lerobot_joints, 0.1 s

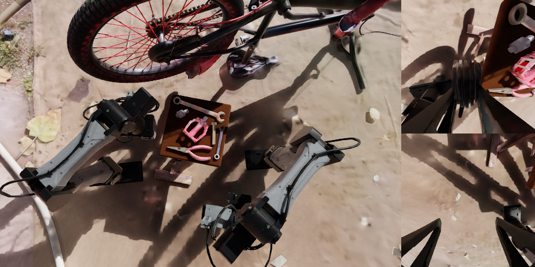R joints 131 86 94 -88 0 54, -181 -100 348, -13 14 -98, 96 -21 -16, 97. L joints -50 71 70 -83 3 -44, 129 145 292, 3 -12 -99, -10 -99 12, 36. Camera -46 -21 1158, 16 -2 -99, -10 -100 0
{"right_j1.pos": 131.0, "right_j2.pos": 85.5, "right_j3.pos": 94.3, "right_j4.pos": -88.0, "right_j5.pos": -0.1, "right_j6.pos": 53.9, "right_grip.pos": 99, "left_j1.pos": -49.5, "left_j2.pos": 71.3, "left_j3.pos": 70.4, "left_j4.pos": -82.5, "left_j5.pos": 3.0, "left_j6.pos": -43.9, "left_grip.pos": 36}

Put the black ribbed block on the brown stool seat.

{"right_j1.pos": 131.0, "right_j2.pos": 85.5, "right_j3.pos": 94.3, "right_j4.pos": -88.0, "right_j5.pos": -0.1, "right_j6.pos": 53.9, "right_grip.pos": 100, "left_j1.pos": -57.7, "left_j2.pos": 80.4, "left_j3.pos": 82.4, "left_j4.pos": -87.0, "left_j5.pos": 0.4, "left_j6.pos": -48.3, "left_grip.pos": 0}
